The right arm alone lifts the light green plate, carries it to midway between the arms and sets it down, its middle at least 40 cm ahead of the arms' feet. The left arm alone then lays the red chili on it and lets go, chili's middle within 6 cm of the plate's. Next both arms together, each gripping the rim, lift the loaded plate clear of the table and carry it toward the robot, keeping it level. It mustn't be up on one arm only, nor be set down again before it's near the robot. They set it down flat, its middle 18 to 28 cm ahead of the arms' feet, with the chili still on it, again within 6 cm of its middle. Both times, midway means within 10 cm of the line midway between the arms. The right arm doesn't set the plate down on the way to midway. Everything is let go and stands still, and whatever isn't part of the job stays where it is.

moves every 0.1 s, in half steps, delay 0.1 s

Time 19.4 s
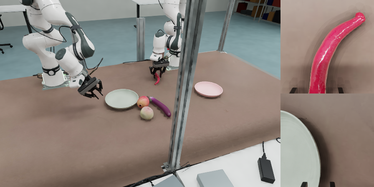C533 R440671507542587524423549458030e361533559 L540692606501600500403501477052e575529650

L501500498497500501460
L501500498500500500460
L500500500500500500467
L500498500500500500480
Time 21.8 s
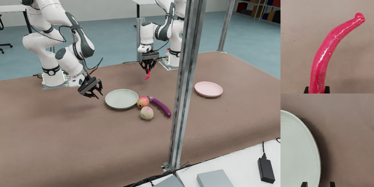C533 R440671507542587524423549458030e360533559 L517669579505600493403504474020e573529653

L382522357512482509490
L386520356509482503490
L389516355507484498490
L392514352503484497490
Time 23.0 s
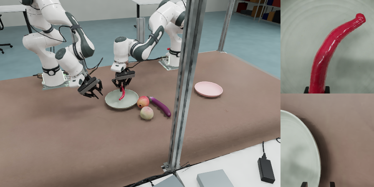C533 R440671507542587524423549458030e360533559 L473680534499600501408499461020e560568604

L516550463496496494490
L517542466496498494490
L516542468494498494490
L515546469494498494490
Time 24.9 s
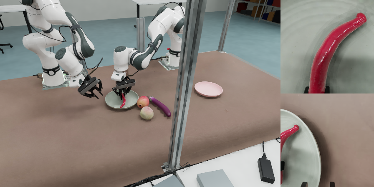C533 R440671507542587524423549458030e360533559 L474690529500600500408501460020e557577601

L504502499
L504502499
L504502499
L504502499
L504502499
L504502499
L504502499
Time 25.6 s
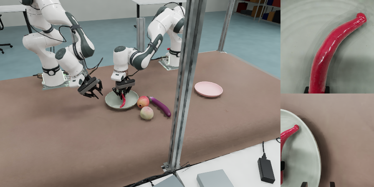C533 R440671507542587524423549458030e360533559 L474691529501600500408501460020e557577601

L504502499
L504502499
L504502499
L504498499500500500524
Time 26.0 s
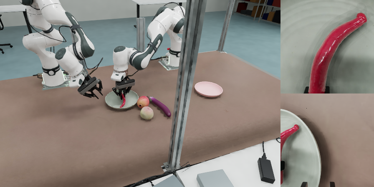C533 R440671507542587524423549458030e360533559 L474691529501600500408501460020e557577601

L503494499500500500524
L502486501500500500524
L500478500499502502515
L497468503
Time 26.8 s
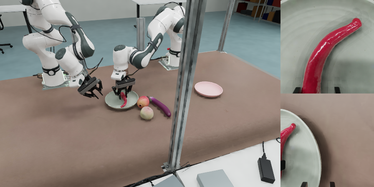C533 R440671507542587524423549458030e360533559 L475688527502600499409501459044e557576601

L518406521492498521500
L540414536490498528500
L561424550490496535500
L579444565489496536493
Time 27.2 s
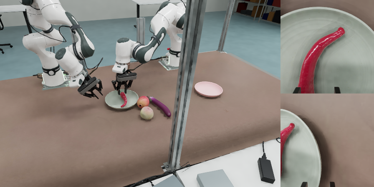C533 R440671507542587524423549458030e360533559 L475677524492599493410490458044e563568603

L590458573488498534493
L595470577486498533489
L595476577487498531495
L592480576488498528494
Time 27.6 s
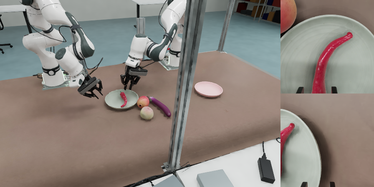C533 R440671507542587524423549458030e360533559 L484671528474595485415470457035e578556608

L589480571489500524500
L579482563492500516500
L569482555492500510500
L549484546494500504500
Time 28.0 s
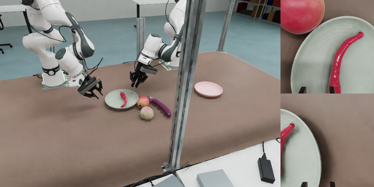C533 R440671507542587524423549458030e360533559 L495670534462591480420458458031e589550613

L531486537
L518488532
L514488526
L513488524
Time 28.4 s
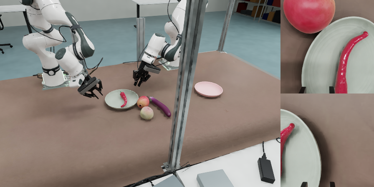C533 R440671507542587524423549458030e360533559 L498669536461590480421456458031e592548615

L515490523
L515490523
L515490523
L515490523
L515490523
L518492521
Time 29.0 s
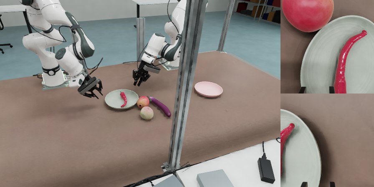C533 R440671507542587524423549458030e360533559 L498669537460589479421455458031e592547616

L517494517
L513496511
L508498507
L503502503
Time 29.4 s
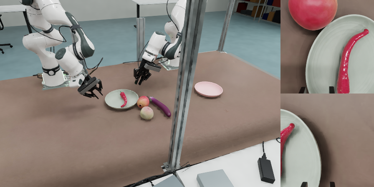C533 R440671507542587524423549458030e360533559 L500668539462590478420456459031e591545618

hold
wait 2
R509514503 L502520501
R517526506 L502536501
R529548513 L499562497
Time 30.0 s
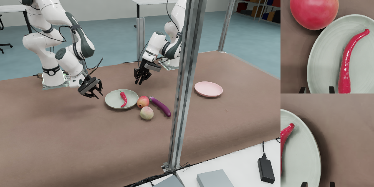C533 R440671507542588524423548458030e361534559 L500668539462590478420456459031e591545618

R539564516 L491582497
R543568518 L477590494
R543566518 L467592490
R536554513 L464578487
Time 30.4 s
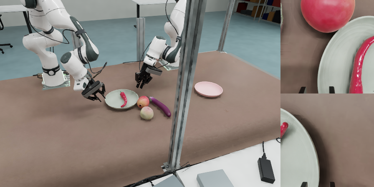C533 R444679509540588523422547459030e365537555 L502677539463590477421456458031e588547615

R531540509500498494500 L465564479
R525530507498498493500 L468554478
R523524506498498493500 L470548476
R518516504498498493500 L475540480
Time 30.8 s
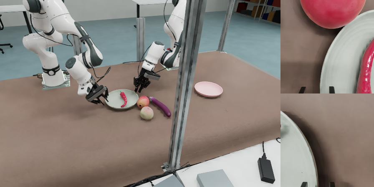C533 R447686511540588524422547459030e370540551 L499684539462590478421456458031e585552611

R513508505500498494500 L480532484
R510502502500498494500 L483526488
R508498501500498494500 L487522489
R508498503498498493500 L486520491
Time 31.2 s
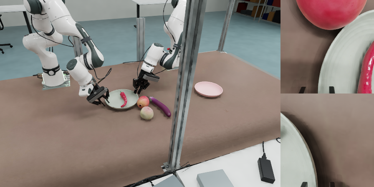C533 R448688511541588524422547459030e371542550 L498686538462590478421456458031e584554609

R508498503500498494500 L486520491
R505498504500498494500 L486520491
R505498504 L486522491
R505498504 L486522493
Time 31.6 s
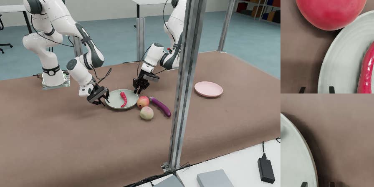C533 R448688511541588524422547459030e371542550 L498686538462590478421456458031e584554609

R505498504 L488520493
R505498504 L489518496
R505500504 L489516494
L489514494
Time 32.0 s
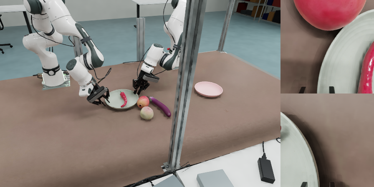C533 R449688511542588524423548459030e371542550 L498687537462590478420456459031e583555608

L489514494
L491514495
L491514497
L491514497
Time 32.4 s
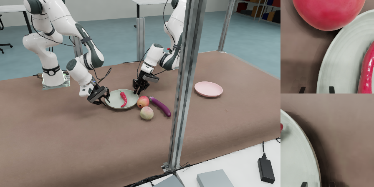C533 R449688511543587524423549458030e371542550 L497687537462590478420456459031e583555608

L492512497
L493510495
L495508496
L495508496
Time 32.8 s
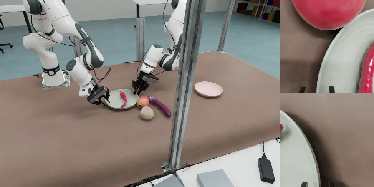C533 R449688511543587524424549458030e371542549 L497688537461590478420456459031e583556608

L494508498
L494508498
L494508498
L494508498
L494506498
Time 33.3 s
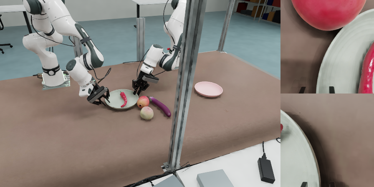C533 R449688511543587524424549458030e371542549 L497688537462590478420456459031e583556607

L496504499
hold
hold
hold
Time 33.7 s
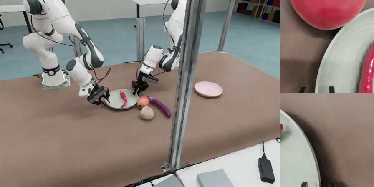C533 R449688511543587524424549458030e371542549 L496689537461590478420456459031e583557607

hold
R500500500499500502470 L502500501500500500469
R500500500499500502470 L502500501500500500469
R500500500499500502470 L502500501500500500470
R500500500499500502485 L502500501500500500487
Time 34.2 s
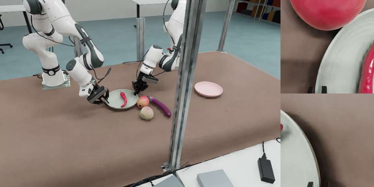C533 R449688511543587524424549458010e371542549 L496689537461590478420456459009e583557607

hold
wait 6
R500484506 L499484504
R497472509 L495472507
R495450515 L493452514
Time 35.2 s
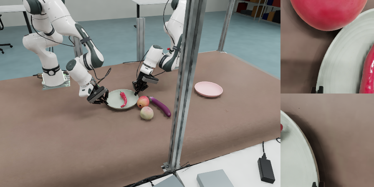C533 R449688511543587524424549458005e371542550 L496689537461590478420456459005e583557607

R492432523 L491432520
R488408540 L486408538
R483394558 L482392555
R483400587 L484400586
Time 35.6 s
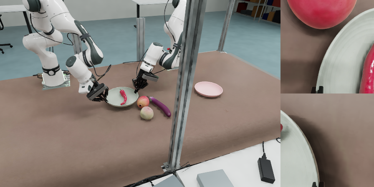C533 R449682512542588523423548457005e368539554 L496683538461590479421456458005e585553610

R485414612 L486414610
R490440633 L490442628
R496462641 L495464637
R501476643 L499478636
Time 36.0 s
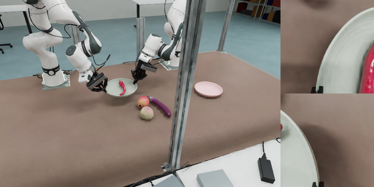C533 R447673525541588524423548457005e362532565 L494673551461590480420456458005e586544620

R503482639 L503484631
R503494631499504496496 L504496623
R505504621498504495496 L505506615
R504524593498504495496 L505524587494498500496
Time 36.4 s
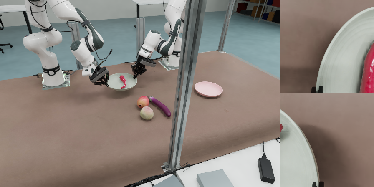C533 R447673546540588525423547457005e360530573 L494674572461590481420456458005e583538628

R503540567498502495496 L503540563494498500496
R504544536498502495496 L501544532494496498496
R505548515 L502544513496496499496
R508544503 L504538501
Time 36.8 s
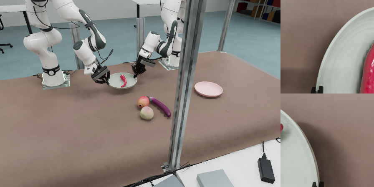C533 R446679557541588524423547457005e362530575 L494680583460590480420456459005e576537629

R510538497 L508532495
R510534495 L508530490
R508532495 L506528489
R506530496 L503528491
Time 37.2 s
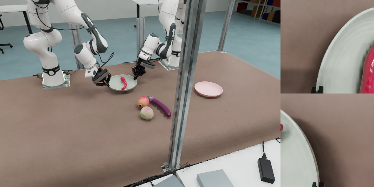C533 R447684558541588525423548457005e367532571 L494685584461590480421456458005e572540627

R504530495 L502528490
R502522494 L502520490
R503514492 L500512489
R501506492 L500506487
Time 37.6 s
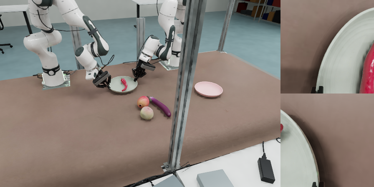C533 R447688558541588525423548458005e370534569 L494688584461590480421456458005e570542625

R503504492 L502502488
R503504492 L502502488
R503504492 L502502488
R503504492 L502502488
R503504492 L502502488
R503504492 L500502489
